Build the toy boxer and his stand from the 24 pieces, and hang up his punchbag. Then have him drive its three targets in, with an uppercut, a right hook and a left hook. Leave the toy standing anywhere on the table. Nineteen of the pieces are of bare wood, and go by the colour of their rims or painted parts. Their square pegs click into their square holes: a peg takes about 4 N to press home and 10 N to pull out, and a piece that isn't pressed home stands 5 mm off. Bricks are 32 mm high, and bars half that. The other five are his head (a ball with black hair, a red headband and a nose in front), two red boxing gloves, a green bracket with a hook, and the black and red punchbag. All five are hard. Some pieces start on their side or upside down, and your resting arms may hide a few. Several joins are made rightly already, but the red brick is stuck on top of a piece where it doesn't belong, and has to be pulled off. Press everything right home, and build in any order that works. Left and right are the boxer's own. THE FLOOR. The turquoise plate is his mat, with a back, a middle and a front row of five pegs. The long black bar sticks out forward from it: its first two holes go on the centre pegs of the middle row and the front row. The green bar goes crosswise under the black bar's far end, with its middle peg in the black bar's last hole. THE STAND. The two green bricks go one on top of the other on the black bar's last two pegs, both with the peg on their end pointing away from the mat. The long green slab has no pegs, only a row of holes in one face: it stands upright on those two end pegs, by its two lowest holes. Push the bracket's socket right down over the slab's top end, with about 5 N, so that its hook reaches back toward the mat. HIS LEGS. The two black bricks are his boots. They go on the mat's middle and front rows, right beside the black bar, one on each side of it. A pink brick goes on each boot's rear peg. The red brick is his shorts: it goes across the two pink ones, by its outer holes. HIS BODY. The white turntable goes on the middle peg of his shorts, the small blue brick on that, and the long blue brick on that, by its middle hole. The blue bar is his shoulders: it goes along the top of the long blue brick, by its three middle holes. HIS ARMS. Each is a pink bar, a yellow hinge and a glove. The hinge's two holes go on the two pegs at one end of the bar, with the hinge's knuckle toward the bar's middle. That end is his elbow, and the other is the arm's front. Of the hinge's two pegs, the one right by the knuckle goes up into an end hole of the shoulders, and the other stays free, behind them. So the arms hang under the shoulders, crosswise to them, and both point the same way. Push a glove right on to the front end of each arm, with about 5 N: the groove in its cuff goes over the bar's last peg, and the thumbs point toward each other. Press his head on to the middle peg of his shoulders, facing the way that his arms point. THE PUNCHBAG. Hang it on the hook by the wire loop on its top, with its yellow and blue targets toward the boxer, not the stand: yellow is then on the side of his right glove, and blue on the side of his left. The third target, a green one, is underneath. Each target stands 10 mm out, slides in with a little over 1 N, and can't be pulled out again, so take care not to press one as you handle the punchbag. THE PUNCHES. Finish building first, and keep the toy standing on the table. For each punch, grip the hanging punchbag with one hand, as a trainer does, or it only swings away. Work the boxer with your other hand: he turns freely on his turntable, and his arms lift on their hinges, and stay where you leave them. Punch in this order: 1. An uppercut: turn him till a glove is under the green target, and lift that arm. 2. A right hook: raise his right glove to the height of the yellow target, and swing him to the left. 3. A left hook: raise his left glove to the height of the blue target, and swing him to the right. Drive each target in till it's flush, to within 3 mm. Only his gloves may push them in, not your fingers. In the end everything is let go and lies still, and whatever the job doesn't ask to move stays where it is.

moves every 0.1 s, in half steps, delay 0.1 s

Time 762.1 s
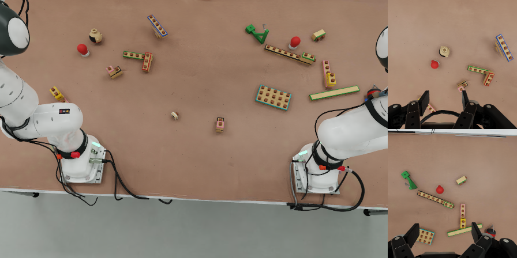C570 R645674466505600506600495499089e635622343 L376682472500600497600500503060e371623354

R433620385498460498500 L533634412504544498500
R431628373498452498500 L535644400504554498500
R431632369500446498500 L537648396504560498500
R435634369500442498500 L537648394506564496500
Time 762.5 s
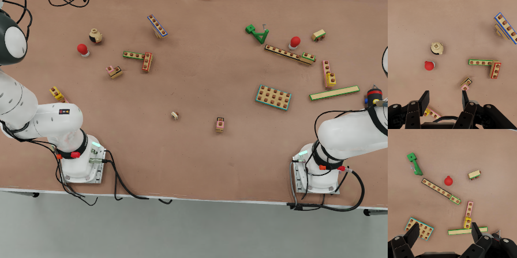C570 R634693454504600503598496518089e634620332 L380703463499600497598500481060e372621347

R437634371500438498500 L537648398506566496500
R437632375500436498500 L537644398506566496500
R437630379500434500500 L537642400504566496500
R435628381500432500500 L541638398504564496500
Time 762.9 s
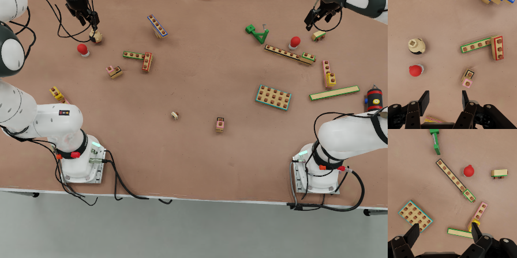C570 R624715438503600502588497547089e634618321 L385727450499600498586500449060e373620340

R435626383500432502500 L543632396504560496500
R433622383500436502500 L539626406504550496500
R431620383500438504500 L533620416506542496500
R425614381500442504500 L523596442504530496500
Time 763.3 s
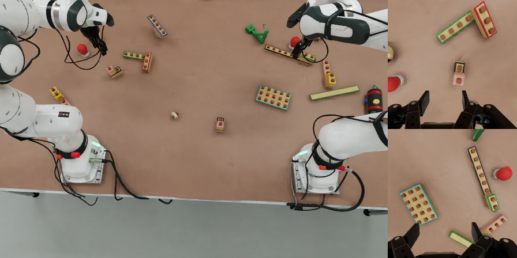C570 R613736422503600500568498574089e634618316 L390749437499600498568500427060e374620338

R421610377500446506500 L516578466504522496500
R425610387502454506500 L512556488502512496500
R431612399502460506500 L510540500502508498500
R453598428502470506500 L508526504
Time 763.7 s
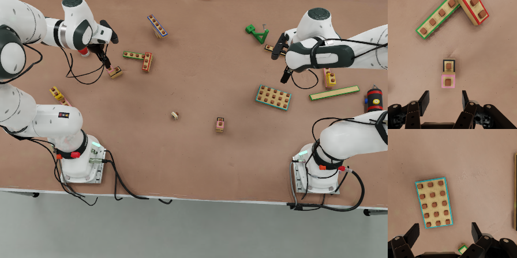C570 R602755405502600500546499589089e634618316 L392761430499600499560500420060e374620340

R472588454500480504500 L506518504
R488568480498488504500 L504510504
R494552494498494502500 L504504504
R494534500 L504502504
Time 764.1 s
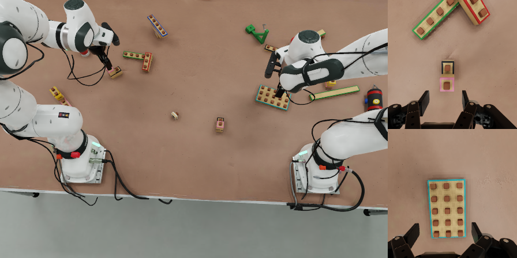C570 R598767397501600501536499593089e631618321 L392764430500600499560499420060e374620343

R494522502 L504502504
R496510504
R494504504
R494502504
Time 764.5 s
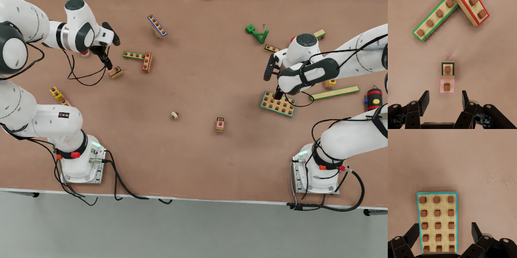C570 R598771397501600500536500593089e630619325 L393764431500600500559500419060e374620344

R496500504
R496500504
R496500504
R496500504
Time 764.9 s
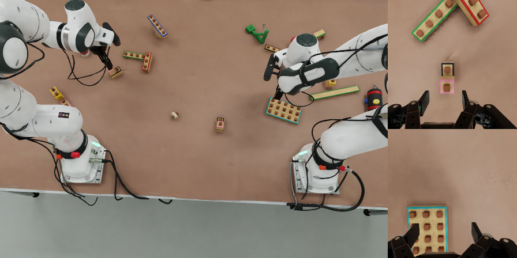C570 R598771397501600500536499593089e630619325 L393764431500600500559500419060e374620344

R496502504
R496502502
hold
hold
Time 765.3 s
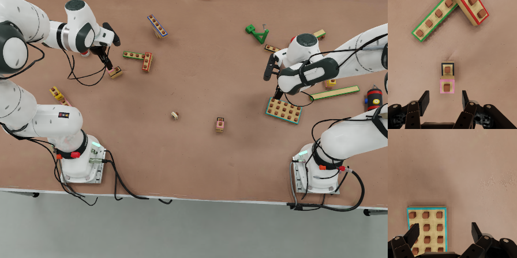C570 R597771397500600500535499594089e630619326 L393764431500600500558500419060e374620344

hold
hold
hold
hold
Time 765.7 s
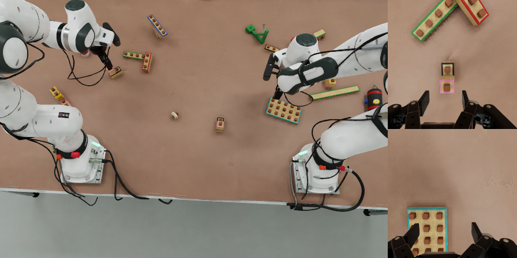C570 R597771398500600500535500594089e629619326 L393764431500600500558500419060e374620344

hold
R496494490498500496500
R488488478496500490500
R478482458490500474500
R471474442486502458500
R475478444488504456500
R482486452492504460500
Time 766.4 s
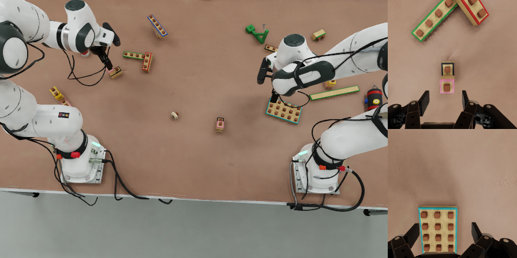C570 R593770392508600495534502594089e628619325 L393764431500600500558500419060e374620344

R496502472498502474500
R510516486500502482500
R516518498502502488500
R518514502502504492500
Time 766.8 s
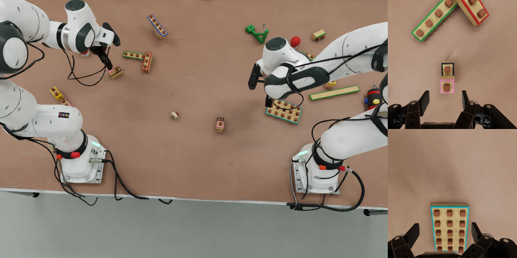C570 R590770385522597490534501594089e625619326 L393764431500600500558500419060e374620344

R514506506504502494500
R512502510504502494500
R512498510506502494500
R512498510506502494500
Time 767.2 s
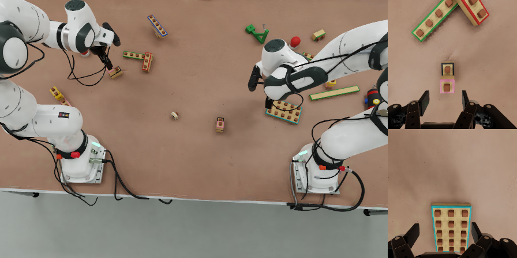C570 R590771384523597489534502594089e624619328 L393764431500600500558500419060e374620344

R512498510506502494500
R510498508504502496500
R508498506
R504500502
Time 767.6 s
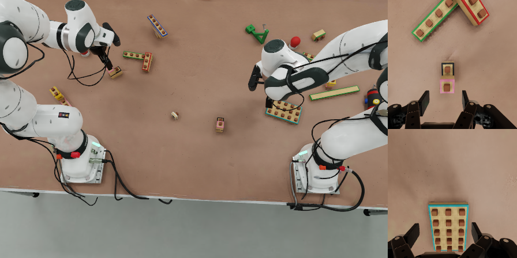C570 R591771386524597491535500594089e624619328 L393764431500600500558500419060e374620344

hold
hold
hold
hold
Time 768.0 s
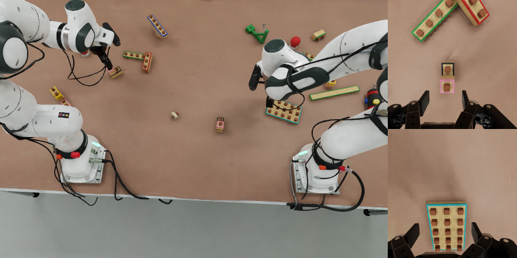C570 R592771386525597492536499593089e624619328 L393764431500600500558500419060e374620344

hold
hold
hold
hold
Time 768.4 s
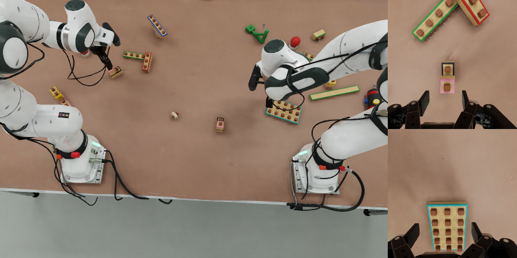C570 R592771386525597492535499594089e624620328 L393764431500600500558500419060e374620344

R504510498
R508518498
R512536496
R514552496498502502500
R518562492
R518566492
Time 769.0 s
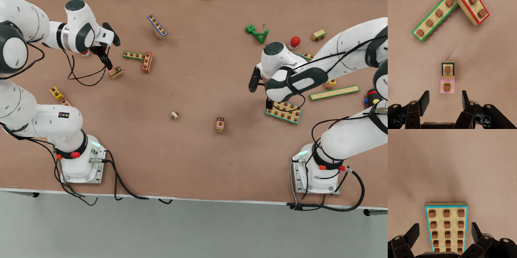C570 R593775386525596491535499594089e623620332 L393764431500600500558500419060e374620344

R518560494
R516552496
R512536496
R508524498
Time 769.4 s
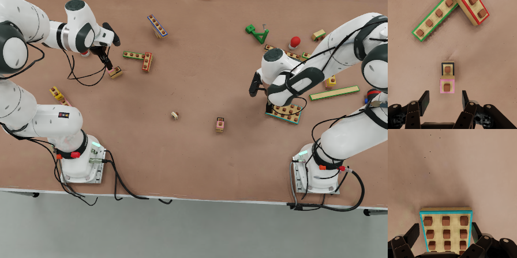C570 R595783385525596490536500593089e620622340 L393764431500600500558500419060e374620344

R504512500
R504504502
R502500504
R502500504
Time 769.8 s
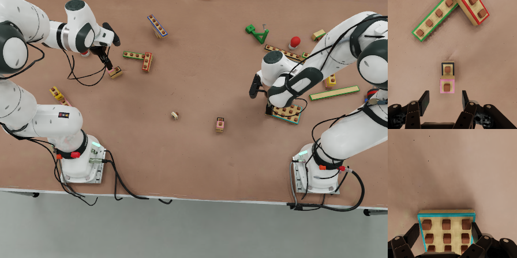C570 R595786384525596490536501593089e619623343 L393764431500600500558500419060e374620344

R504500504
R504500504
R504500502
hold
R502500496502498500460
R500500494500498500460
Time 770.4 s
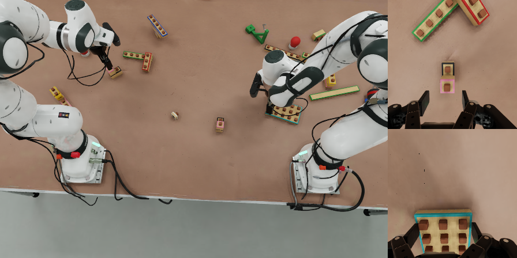C570 R596786385524597490536500593089e620623343 L393764431500600500558500419060e374620344

R498498494500498500460
R500502496500500500460
R502502498500502500460
R502500500500502500460
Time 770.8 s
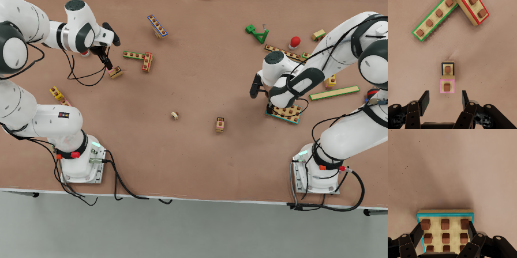C570 R596786384524597491535500594078e620623342 L393764431500600500558500419060e374620344

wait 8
R500494500
R500488500
R500466500
R500444500
R462414512500498500490
R422390527500492500490
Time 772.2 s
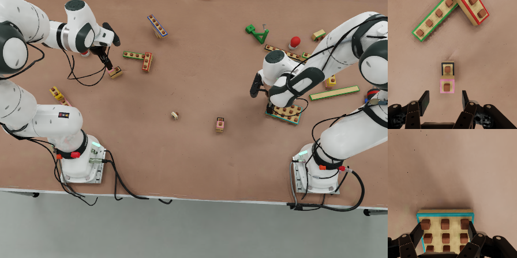C570 R596785384524597490537500593078e620623342 L393764431500600500558500419060e374620344

R374394543502486500490
R341408552500482502490
R321438552498480502490
R312462550494482502490
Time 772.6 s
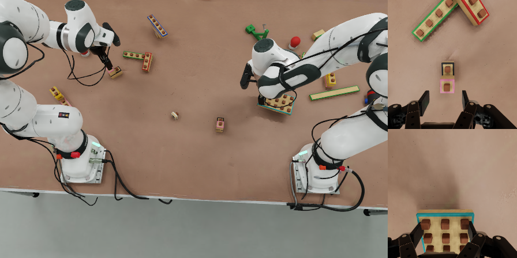C570 R580771392525597495532497595078e620622336 L393764431500600500558500419060e374620344

R309486552490484500490
R307500556490482498490
R307506562492482496490
R307506564492480496490
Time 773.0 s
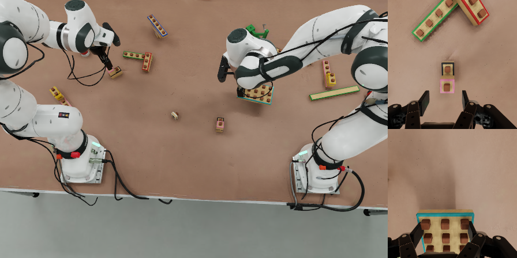C570 R558766398523597497524497597078e614625343 L393764431500600500558500419060e374620344

R305504564494480496490
R305500564494480496490
R305500564496482494490
R305500564496482494490
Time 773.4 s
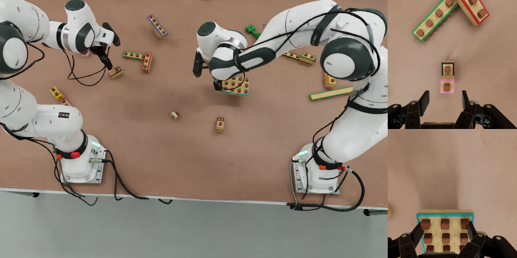C570 R532767407523597498514499599078e601636357 L393764431500600500558500419060e374620344

R329508554496484496490
R354516545496486496490
R380522539496488496490
R396522535496488496490
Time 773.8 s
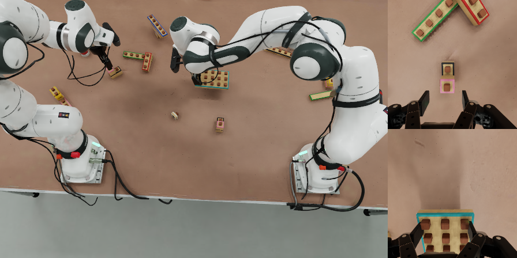C570 R506769416524597499508499600078e587653366 L393764431500600500558500419060e374620344

R414530527496488496490
R428538519496488496490
R450536509498490496490
R466530502498490496490
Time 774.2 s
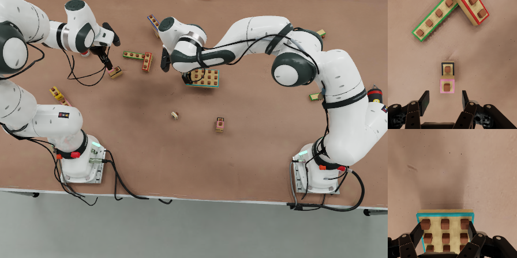C570 R496775421524597499506499600078e578667369 L393764431500600500558500419060e374620344

R478516496498492496490
R484502494498492496490
R486490494498492496490
R488484492498490496490
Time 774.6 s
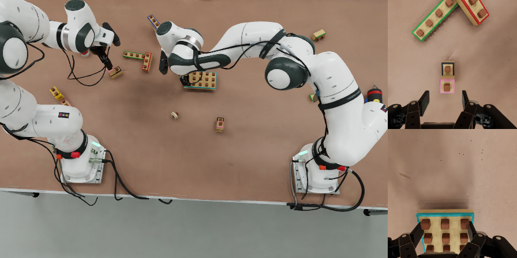C570 R494781422524597499506500600078e576673369 L393764431500600500558500419060e374620344

R488482490498490496490
R488484490498490496490
R490484488498490496490
R488488490500492498490
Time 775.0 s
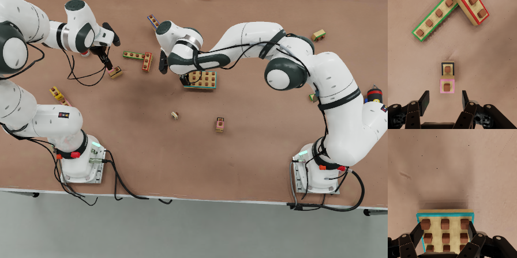C570 R493780422525597499505500600078e575673369 L393764431500600500558500419060e374620344

R490494492
R496498496
hold
R504502502
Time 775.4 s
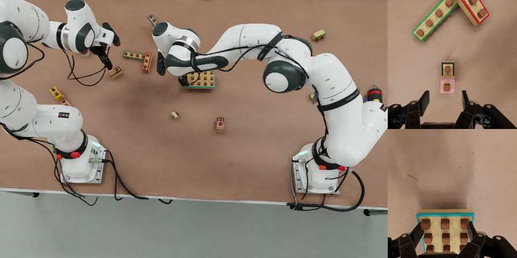C570 R492778420526597500501499600078e574674368 L393764431500600500558500419060e374620344

R504502502
hold
hold
hold
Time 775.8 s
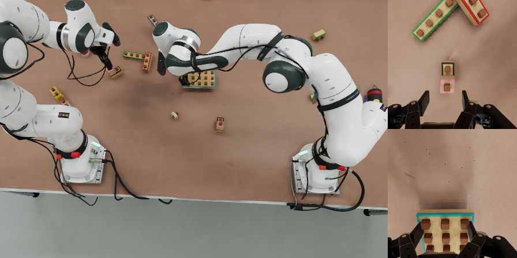C570 R492779421526596501501499600078e574674368 L393764431500600500558500419060e374620344

R498500496
R498500496
R498500496
R498500494
R498500496
R498500496
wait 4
R502508500
R502516500
R502522500
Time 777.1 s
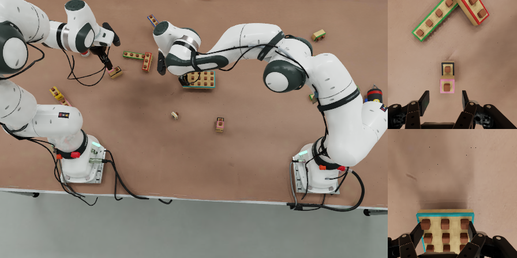C570 R492779421526597500502500600078e574674368 L393764431500600500558500419060e374620344

R502526500
R500526500
R500526502
R502524502500500498490
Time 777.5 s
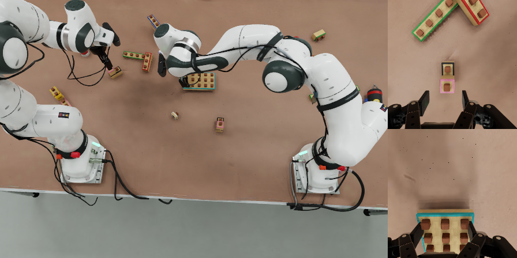C570 R492782420525597499502501600078e574675368 L393764431500600500558500419060e374620344

R502520504
R500518506
R498514508
R496510508
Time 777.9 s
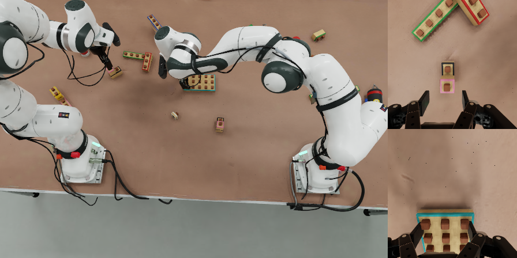C570 R493785419526597498502501600078e574676369 L393764431500600500558500419060e374620344

R496508508
R496508508
R498508508
R496508508
R498508508
R498506508
R498506508
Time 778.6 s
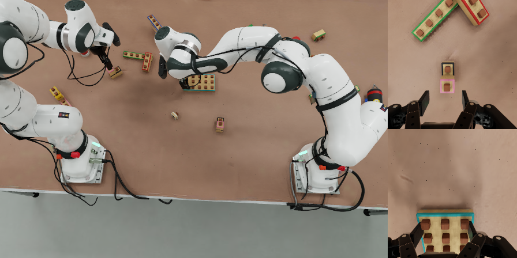C570 R492785420526597498502502600078e574677369 L393764431500600500558500419060e374620344

R498506506
R500506506
R500504504
R500504504
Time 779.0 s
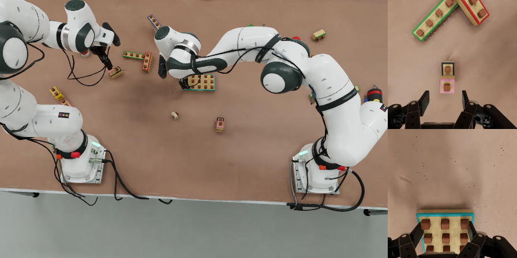C570 R492786420526597498502501600078e574677369 L393764431500600500558500419060e374620344

R500504504502500498514
R500504502502500498512
R502504502502500498512
R502504502500500500509
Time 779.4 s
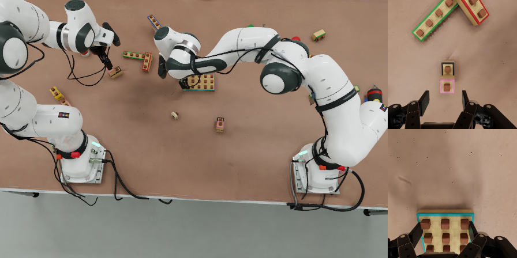C570 R492786420526597499502501600085e573678369 L393764431500600500558500419060e374620344

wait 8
R502496500
R502496500
R502496500
R502496498
R502496498
R502496498
R502496498
R502496498
R502498498
hold
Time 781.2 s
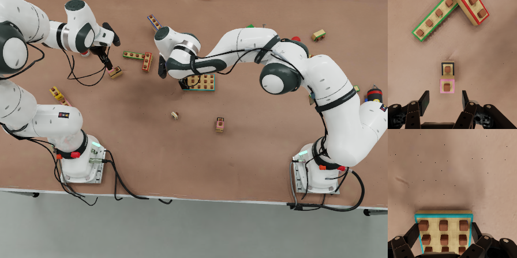C570 R492786421526597499502501600089e573678369 L393764431500600500558500419060e374620344

hold
R504500498
R504500498
hold
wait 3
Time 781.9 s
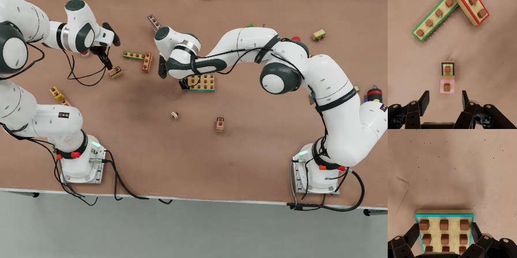C570 R492786421526597498502501600089e573678369 L393764431500600500558500419060e374620344

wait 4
R496494500 L506498504
R496488500 L510496508
R490466500 L518502514
R484444500 L524506520
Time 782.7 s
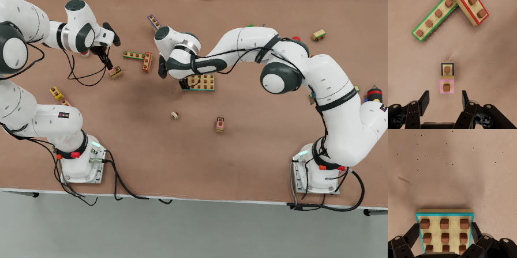C570 R492785421526597499502501600089e574677369 L393764431500600500558500419060e375620344

R512404500502506500500 L520514518
R540374500502512500500 L516522516
R592370497504520502500 L512524514
R638378491504528504500 L510526516
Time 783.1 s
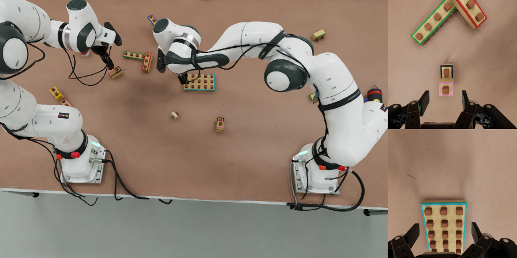C570 R493773422525597501503498600089e577670367 L395764431500600500558500418060e375621344

R672398482504538508500 L510522518
R690414474504542510500 L510518520
R698424470506548510500 L510516520
R696428468506550512500 L508514520
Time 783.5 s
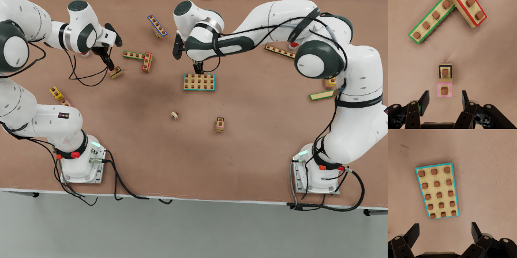C570 R514757424522598500517496598089e593647364 L395765431500600500558500419060e375621346

R688428468508552514500 L508514516
R682426472508554516500 L506510512
R678424478508556516500 L502506506
R672422482510558518500
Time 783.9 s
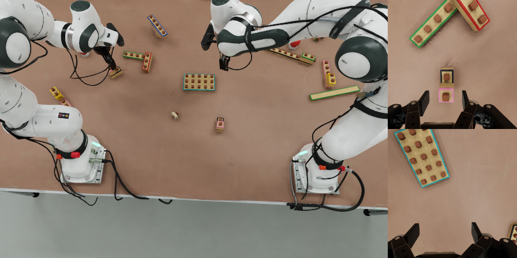C570 R543748422518598499539494592089e611629350 L396767433500600500558500419060e375621349

R662418502510558518500 L494498500
R652416518510558520500 L494496498
R648414524508556520500 L494496498
R644416525506552520500 L496496498
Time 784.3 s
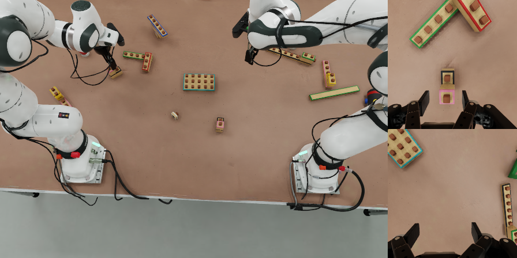C570 R571737422513599499562492578089e623621333 L396767434500600500559500419060e375622350

R644420507504546520500 L498496496
R648422486502540518500 L498496496
R644420475502534518500 L500496496
R640420469502530518500 L498496496
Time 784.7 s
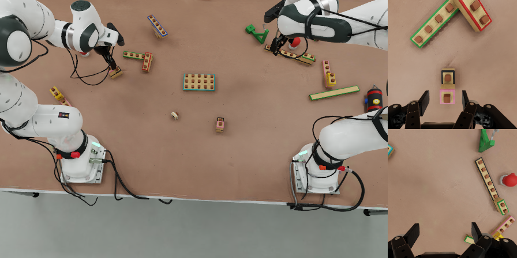C570 R597728424508600499579494561089e631619320 L396767434500600500559500419060e375622350

R610428473502522516500 L498496496
R582438479502516514500 L498496496
R546452490502510512500 L498496496
R522462498502506512500 L498496496
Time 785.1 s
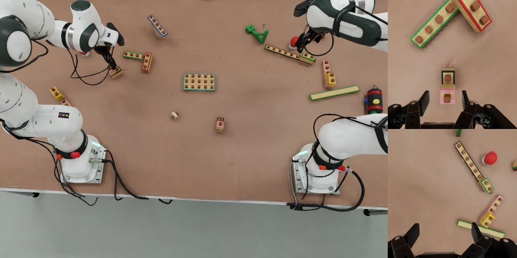C570 R617720420505600499586496551089e635619307 L396767434500600500559500419060e375622350

R506470504500504510500 L498498494
R500474506500502510500 L498500494
R496476508500502510500 L498502494
R492476510500502508500 L500502496
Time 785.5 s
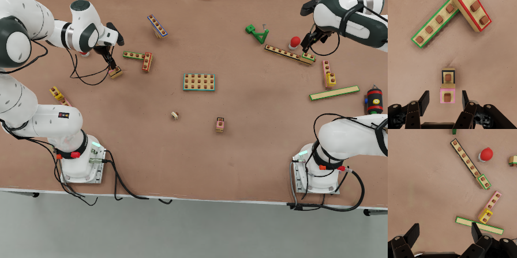C570 R621719418504600499587497550089e636620304 L396767434500600500559501419060e375621349

R490476510502502508500
R490476510502500508500
R490476510502500508500
R490476510502500508500
R488476510502502508500
